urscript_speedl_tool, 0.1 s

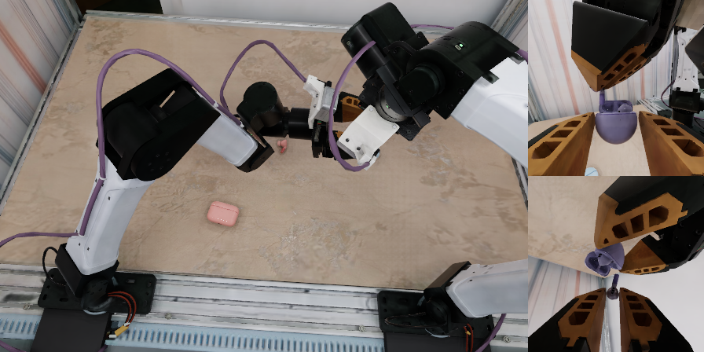R 211 468 389, 21 81 55, -78 -20 59, 15. L 188 515 381, 96 -20 -22, -21 9 -97, 49. Camera 716, 2 87 48, 100 -2 0

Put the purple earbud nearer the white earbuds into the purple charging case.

speedl(in_tool([0.010, -0.010, 0.003, 0.00, 0.00, 0.00]), a=5) # right
rq_move(226) # right
speedl(in_tool([0.000, 0.000, 0.000, 0.00, 0.00, 0.00]), a=5) # left
rq_move(131) # left
